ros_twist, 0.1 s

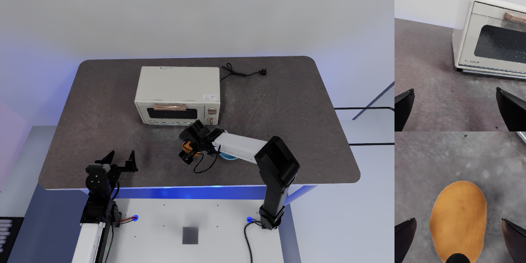R 294 1 47, 29 37 -88, 78 -62 0, 88. L 234 275 119, 97 -15 -21, -10 -97 21, 88. Camera -128 -34 917, 50 1 -86, 1 -100 -1

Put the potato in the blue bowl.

right_twist: {linear: {x: 0.008, y: 0.006, z: -0.031}, angular: {x: 0.00, y: 0.00, z: 0.00}}
right_gripper: {position: 0.088}
left_twist: {linear: {x: 0.000, y: 0.000, z: 0.000}, angular: {x: 0.00, y: 0.00, z: 0.00}}
left_gripper: {position: 0.088}
